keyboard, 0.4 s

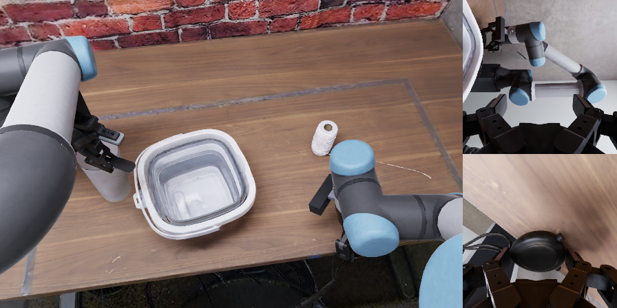R 282 858 323, 25 95 -18, 58 0 81, 69. L -187 585 383, 93 0 -36, 0 -100 0, 85. Camera 875, 0 84 55, 100 0 0

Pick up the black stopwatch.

R> r2 s1 x7 L> x1
